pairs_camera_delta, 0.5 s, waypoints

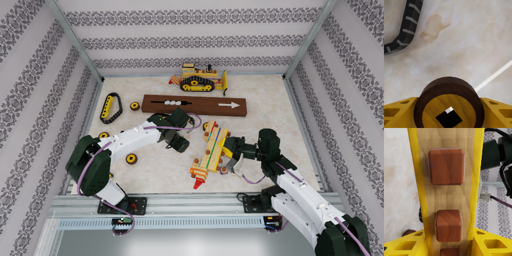R 122 76 746, -90 -13 42, -27 -59 -76, 31. L -60 67 846, 19 29 94, 76 56 -33, 51. Camera 848, -1 -49 -87

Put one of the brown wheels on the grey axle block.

R: position x=-2 y=+3 z=-7 rotation rx=+3.5 ry=-1.9 rz=-1.3 grip=-31 | L: position x=+25 y=-13 z=-94 rotation rx=-1.0 ry=+5.8 rz=+1.8 grip=-40
